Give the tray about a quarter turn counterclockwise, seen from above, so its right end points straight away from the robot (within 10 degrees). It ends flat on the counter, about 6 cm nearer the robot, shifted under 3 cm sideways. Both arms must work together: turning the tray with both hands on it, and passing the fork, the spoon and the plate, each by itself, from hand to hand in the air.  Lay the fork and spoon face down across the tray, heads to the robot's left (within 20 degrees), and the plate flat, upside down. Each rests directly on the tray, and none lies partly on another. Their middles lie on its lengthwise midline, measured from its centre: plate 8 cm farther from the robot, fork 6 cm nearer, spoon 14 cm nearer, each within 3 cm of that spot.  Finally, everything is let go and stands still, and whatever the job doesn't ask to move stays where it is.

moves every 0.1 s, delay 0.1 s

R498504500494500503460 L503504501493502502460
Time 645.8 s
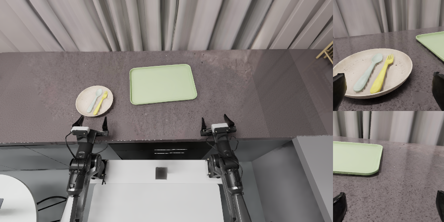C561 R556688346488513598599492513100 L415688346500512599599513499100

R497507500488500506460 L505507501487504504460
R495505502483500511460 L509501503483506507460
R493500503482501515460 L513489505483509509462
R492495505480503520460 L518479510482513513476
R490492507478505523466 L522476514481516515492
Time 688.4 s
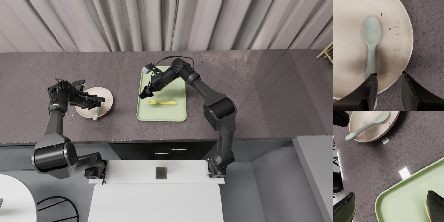C561 R474678374427567490535550579079 L415689360517594529598482500027

L485514491493503513500
L489514491493502510500
L491511493494501507500
L492509495496500506500
L493507495497500505500
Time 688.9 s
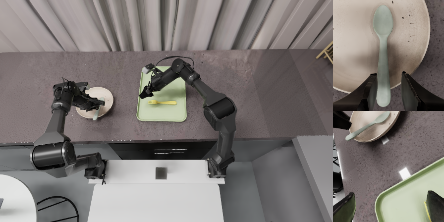C561 R474678374427567490535550579079 L412692358508597523600493497027

L493506496497500504500
L492505497497499504500
L492505497498499504500
L494504497498500504500
L496503498
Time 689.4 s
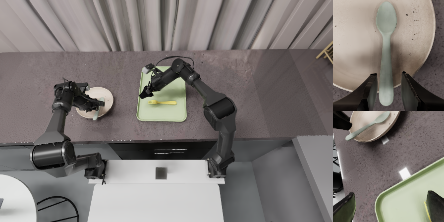C561 R474678374427567490535550579079 L411693357505598521600495497027

L498501499
hold
hold
hold
L500505504501499500500
L499510507502499500500
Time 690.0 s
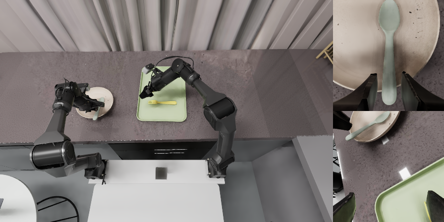C561 R474678374427567490535550579079 L410694357504598520600497497027

L500516508
L501519507
L502519504500500500500
L502518503
L502514502499500500500
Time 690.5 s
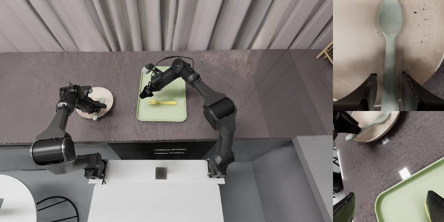C561 R474678374427567490535550579079 L410701358503598520600497497027

L501512501
L501507501500500500480
L500503501500500500480
L500500501500500500490
L500500501500500500490
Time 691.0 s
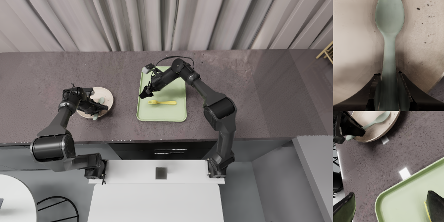C561 R474678374427567490535550579079 L411705359503598519600497497019

L500500500500500500490
hold
R492498501496502502500 L503489496499500498490
R485495503492504505500 L506477491498500497490
R474491504486508508500 L512468492501494491490
R466489505482510510500 L517462495505489485490
R458486505477511512500 L523468495506483479490
R452482504473512514500 L528474494505481475490
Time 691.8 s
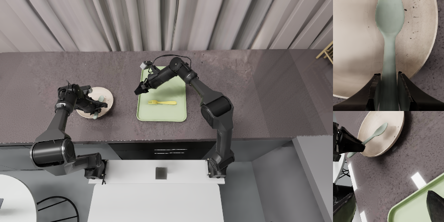C561 R467675376420559489538564567079 L414697357511597520599488504018

R451478502470512515500 L530477496505480473490
R451476501469511515500 L530479498505479472490
R453474499468509514500 L529478501506479471490
R455473497468508514500 L528476504506479470490
R458474495468506513500 L526473507507479470490
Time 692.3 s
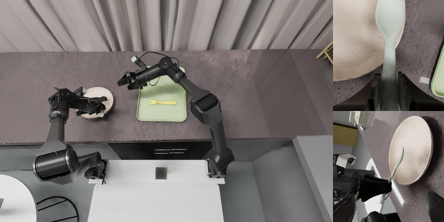C561 R448668378409538484533590528079 L424690356534588534585456530018

R461474494468505513500 L524470509508478470490
R466475493470503512500 L520467511509478469490
R470476492473501511500 L517464514510478469490
R476478491478499509500 L513461516512478468490
R480479490481499508500 L509458517513478468490
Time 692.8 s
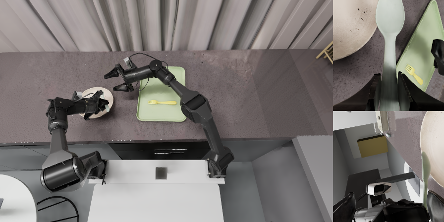C561 R433663378404519480522596485079 L432681359548568555551427546018

R485482490486498506500 L505455517514478468490
R488483490489498505500 L501453518514479467490
R493485491494498504500 L496454519515479468490
R496486492497498504500 L492454520515479468490
R498487492499498503500 L496462519513483472490
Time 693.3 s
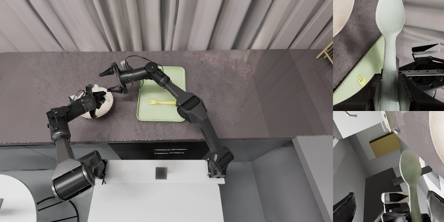C561 R428663378403512480518593467079 L432669365547541578508410542018

R498488493500498503500 L500469519511488475490
R498489493500498503500 L509480517508495482490
R498490492501497502500 L515488515505500488490
R498489492501497502500 L517491510504503493490
R499488492501497503500 L518491506504504495490
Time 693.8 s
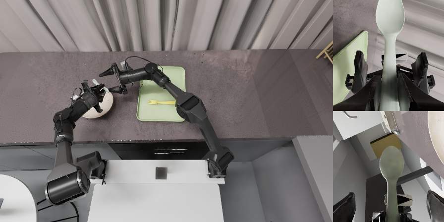C561 R428664379403511480518592465079 L432664372541525588484407534018

R499491492501497502500 L513489502505503495490
R499493492501497502500 L508486500505502496490
R499492491501497502500 L505485499505502496490
R499489491501497502500 L506485499505502495490
R499488491501497502500 L506485499505503495490
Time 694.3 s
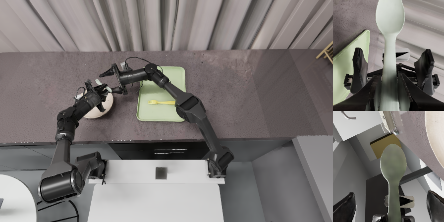C561 R427666379403512480518592464079 L434666373541526587484407535018

R499488491501497502500 L506484499505503495490
R500487491502497503500 L507484499505503495490
R500486490502497503500 L506486499504503496490
R500486491502497502500 L504489499503502498490
R500487492501498502500 L503492499
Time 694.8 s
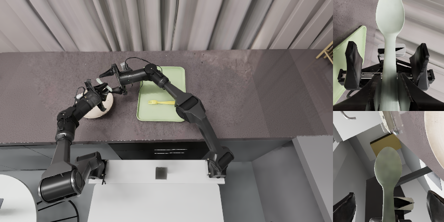C561 R427666379403511479518592464079 L435664373543522587482407533018

R501489494 L501495500
R501494496 L501497500
R501498499
R500502500
R500503500
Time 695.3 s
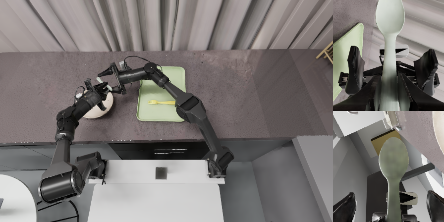C561 R427662377403510478517592466079 L436662373544521587482407531018

R500503501
hold
hold
hold
R499501502501500500462
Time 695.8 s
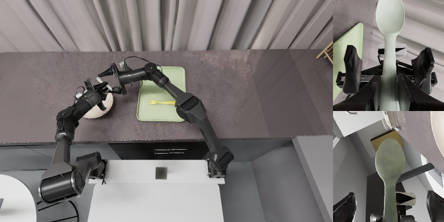C561 R427663377403510478517592465079 L436662373544521587482407531018

R497501504501500500462
R497501504500500500478
R498504503
R499507502
R499507501
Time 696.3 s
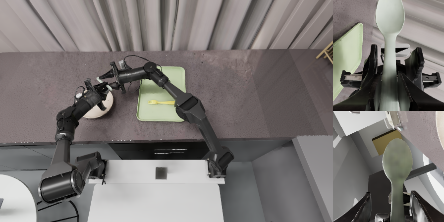C561 R427661378403509478516593466043 L436662373544520587482407531018

R499507501
R499507501
R500506501
R500503501
hold
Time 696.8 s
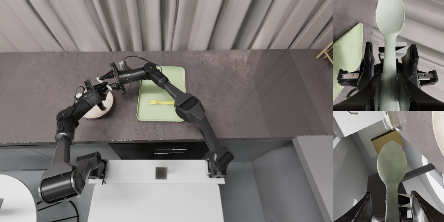C561 R426663378403510478517592465043 L436662373544521587482407531018

hold
hold
hold
R500500500501500500464
R500500500500500500464
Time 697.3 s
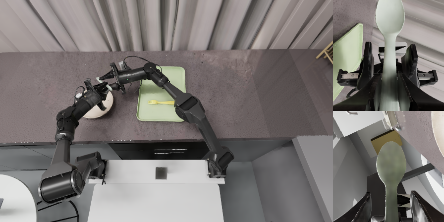C561 R426663378403510478517592465035 L436662373544521587482407531018

R500500500500500500480
R500500500500500500492
R500500500500500500492
R500500500500500500492
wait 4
L503500498500502500526
L506499496500504500526
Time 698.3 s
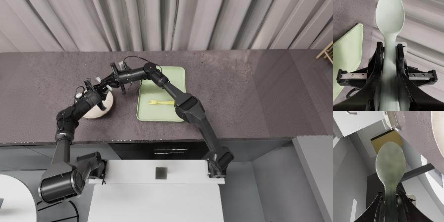C561 R426663378403510478517592465015 L436662373544520587482407531022

L508497488501506500517
R500499500501500500490 L508494481502508502500
R505501500506501498490 L501502477499508504500
R509502500511501496490 L495513475495506505500
R515506502518501494490 L473517481488498511500
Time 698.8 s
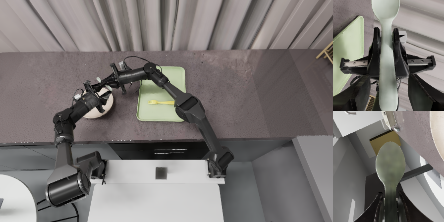C561 R427664378403512478519593468015 L437661368549521584488406530043

R519507505523501493490 L454517488483490515500
R526513508528500491490 L436512495480483518484
R530518510531499489490 L427508498481479518484
R533522507533497488490 L431516494481481518492
R535525504533496487490 L436529490481485517500
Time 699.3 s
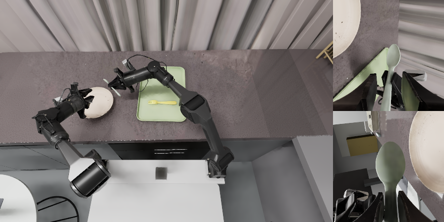C561 R435669377407530481530595501015 L417663362527548583506413549028

R537526501533493486490 L453549484479492512500
R539527500532492486490 L467562479478498508500
R541528501532490486490 L480564478480502504500
R543529500531489485490 L487562477481504502500
R546530499530487484490 L485553481485502503500
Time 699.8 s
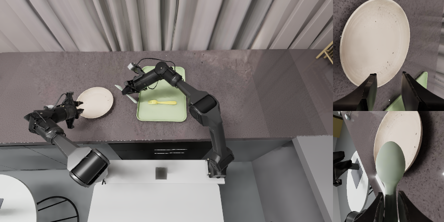C561 R451678373416553484541578547015 L403681353516572567515431571028

R547531498529486484490 L481546484487499504500
R549531497528484484490 L482536488490498504500
R551532496528483483490 L484528489492498503500
R552533495526482483490 L489520492494499502500
R553535495525481482490 L492515494496499501500
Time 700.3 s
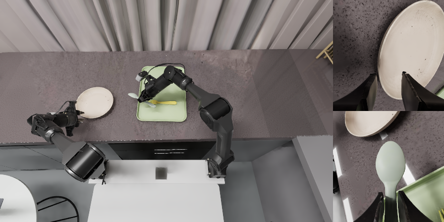C561 R470687368431572489535546582015 L400694348515581557518441579028

R551537494523481482490 L494512496496498501500
R550539494521480483490 L495511496497498500500
R543540495518482485490 L494510497497498500500
R537540497515484486490 L495510497497498500500
R523544495510487488490 L496508498
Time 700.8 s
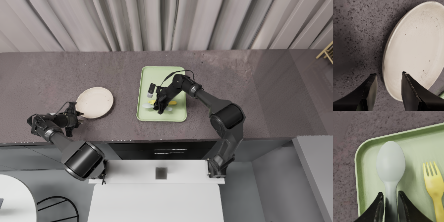C561 R488696362447585494513515598015 L399695347515582555519443580028

R513547492506490489490 L498505498
R506542493502494492490 L499503499
R503535495500497494490
R504525500500499495490 L500500500
R505518503501500496490 L501499500
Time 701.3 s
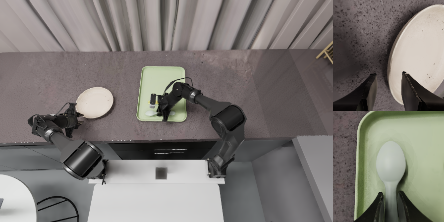C561 R491704358452588495501507600015 L398697347514583554518444581028

R506514504501500496490
R506512505501501496490 L501499500500501499500
R506510506502501497490
R507508507502501497490 L502499501
R507509506502501497490 L502498501
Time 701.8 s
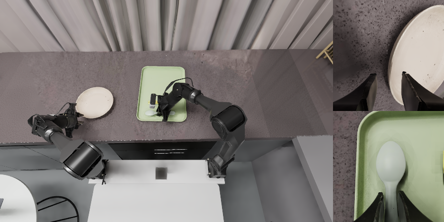C561 R491703359452588496501505600015 L398697347514583554518444581028

R507512506501501496490 L501498501
R507514506501501496490
R507515506500501496490
R507515506500501496490
R507515506500501496490
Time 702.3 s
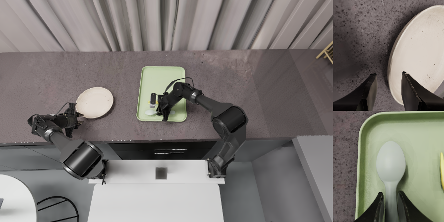C561 R491702359451587497501504600015 L398697347514583554518444581028

R506515505500501496490
R505513503500501496490
R503509502
R501505501
R500502500
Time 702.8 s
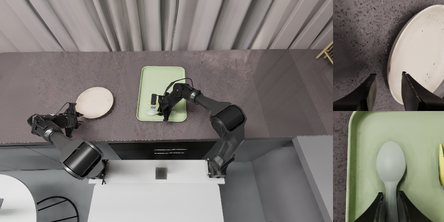C561 R492706360454589498502503600015 L398697347514583554518444581028

hold
hold
hold
R501499496499499500514 L501503507502500499500
R502499493498498499513 L502506514503500498500
R508487500500499499509 L505513516502501497500
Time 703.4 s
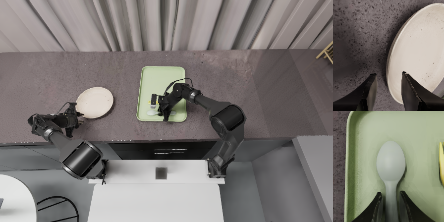C561 R492706360455589498503504600022 L399697348516582554518443580028

R514475506503499499500 L506520514501501497500
R520470527510507499500 L508522510500501497500
R523469544517514498500 L508522508500502497500
R527473558521522498500 L508517506500502497500
R529474565524526498500 L508514503499502498500
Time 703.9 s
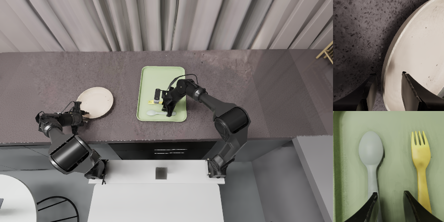C561 R498700368458590510510494599027 L402704353523581554517442579028

R529469569526527501500 L506509500499501499472
R528464570529527503500 L503506498499501500472
R523454569532524507532 L504504496499501499487
R519447567534522510532 L505503495498502499494
R512438560535516514517 L503491497499502500494
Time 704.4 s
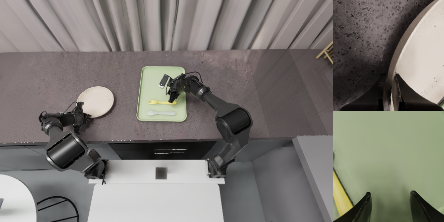C561 R508693392469581550545467583050 L403707354525581553518442580006

R506432555537512518500 L501479499501502501494
R495427544536505522500 L502467506507504507494
R484422534535499525500 L502459511513505512494
R477425520531493524500 L506462514518508516494
R477437509524490520500 L505475510513506512494
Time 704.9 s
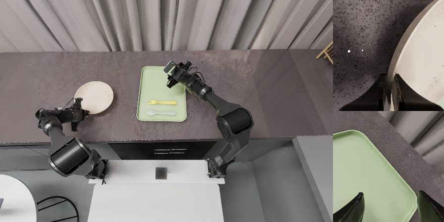C561 R508677410463549579566455560059 L403698357522579558527438574006

R471438500521485522500 L506478512516508514494
R461443485516477524500 L509478513519510518494
R452447473512471526500 L513476514523513521494
R450461459503467524500 L517476513523515522494
R453472451497466521500 L518476512523515522494
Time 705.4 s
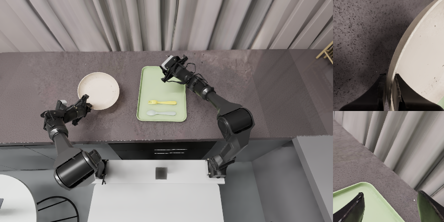C561 R496663409437523575566465566059 L408690362518568571552432552006

R461485446490467517500 L518477512524516521494
R467494444485468514500 L519477511524516521494
R477500447482472510500 L520477511524516521494
R483503451481476507500 L521476510524516521494
R490505460482481505500 L521477509524517521494
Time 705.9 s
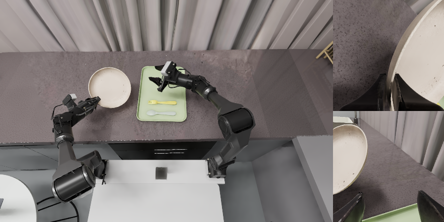C561 R484663389410520539538491592059 L418683367523551583580442513006

R494504466484485504500 L522478508524518521494
R497502475487490504500 L522481507522517519494
R498500482489493503500 L523483505520517517494
R499495490493496504500 L521485504517515514494
R499492495496498504500 L519485502515513511494
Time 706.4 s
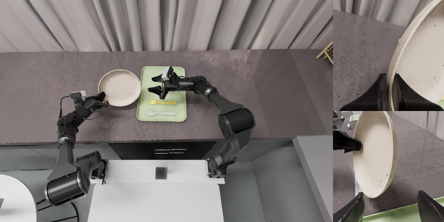C561 R482668377405527519522510597059 L426676371533534588593470477006

R499488498499499505500 L514487501512510509494
R498485499500499505500 L508488501510506508494
R499485499500500505500 L506490500507504504494
R499485500500500505500 L506492499504503500494
R499485500501500505500 L505493498502502498494
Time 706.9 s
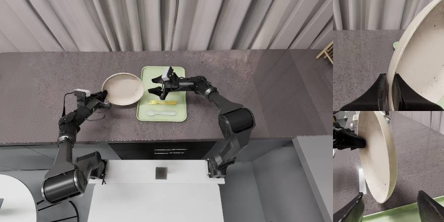C561 R482668376405527517521512597059 L429674372536529589593487466006

R499485500501500505500 L505493498502502497494
R499485500501500505500 L505494498502502497494
R499485500501500505500 L505494498502502497494
R499486500501500504500 L505494498502501498494
R499488501501500504500 L504495499
R499491500 L502497499
